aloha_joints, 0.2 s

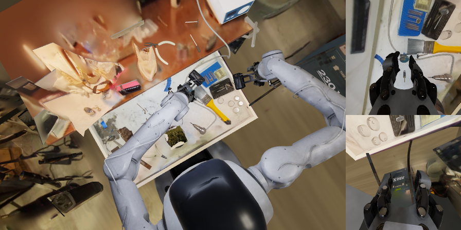R joints -18 2 9 -109 -30 -51 62, 294 -457 146, 0 0 -100, 96 -28 0, 60. L joints 23 -89 -5 -73 35 0 -52, 393 -174 98, 19 -47 -86, -95 -31 -4, 23. Camera 301 -20 1329, 2 -2 -100, -49 -87 0
[0.409, -1.560, -0.079, -1.275, 0.610, 0.008, -0.910, 0.19, -0.322, 0.040, 0.154, -1.900, -0.530, -0.885, 1.076, 0.50]

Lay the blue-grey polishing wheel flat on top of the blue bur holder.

[0.528, -1.672, -0.151, -1.144, 0.714, 0.063, -0.752, 0.00, -0.322, 0.040, 0.154, -1.900, -0.530, -0.885, 1.076, 0.50]
